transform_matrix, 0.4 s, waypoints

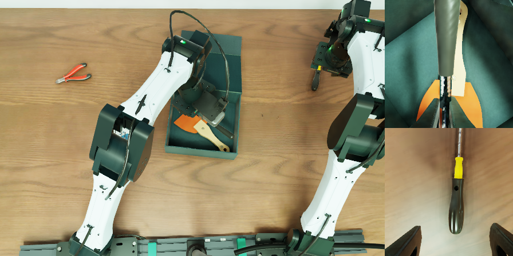R 490 -386 82, 13 -5 -99, -35 -94 0, 55. L 351 -20 89, -25 -30 -92, -72 69 -3, 8. Camera 44 40 912, 31 -4 -95, -3 -100 3
right matrix: 0.928 -0.348 0.131 0.490 -0.345 -0.937 -0.047 -0.386 0.140 -0.002 -0.990 0.082; gripper: 0.055
left matrix: -0.643 -0.723 -0.254 0.351 -0.657 0.691 -0.301 -0.020 0.393 -0.027 -0.919 0.089; gripper: 0.008

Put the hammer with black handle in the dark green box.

right matrix: 0.928 -0.348 0.132 0.490 -0.345 -0.937 -0.047 -0.386 0.140 -0.002 -0.990 0.083
left matrix: -0.672 -0.730 -0.122 0.350 -0.723 0.683 -0.106 -0.011 0.161 0.017 -0.987 0.028; gripper: 0.000
